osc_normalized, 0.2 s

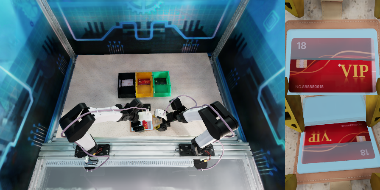R 170 -71 20, -7 84 -54, 100 3 -8, 71. L 170 6 21, 3 -51 -86, -100 -6 0, 84. Camera -166 0 942, 50 1 -86, 0 -100 -1

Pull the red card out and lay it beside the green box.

[0.002, 0.002, -0.003, -0.006, -0.002, -0.003, -0.53, 0.000, 0.000, 0.000, 0.000, 0.000, 0.000, -0.70]
